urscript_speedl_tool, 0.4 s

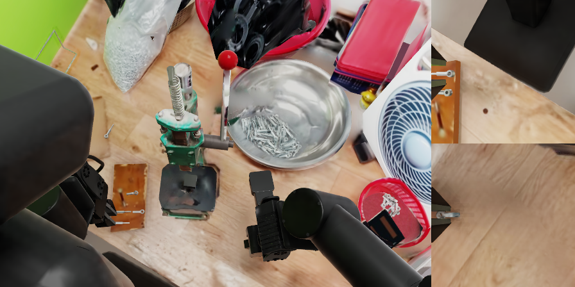R 104 908 174, 1 100 0, 99 -1 12, 9. L -242 892 243, 18 98 -12, 0 12 99, 17. Camera 947, 0 90 43, 100 0 0

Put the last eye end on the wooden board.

speedl(in_tool([0.001, 0.000, 0.000, 0.00, -0.01, 0.00]), a=5) # right
rq_move(255) # right
speedl(in_tool([0.018, 0.024, -0.015, -0.04, 0.03, 0.23]), a=5) # left
rq_move(213) # left
